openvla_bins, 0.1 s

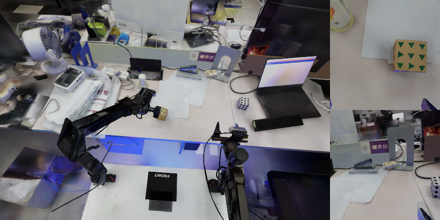R 301 72 855, 4 -85 52, 99 10 8, 88. L -91 -6 951, 17 1 99, 94 29 -16, 88. Camera 941, 3 -55 -83

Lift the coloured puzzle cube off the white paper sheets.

128 128 128 128 128 128 255 139 128 134 117 126 133 255
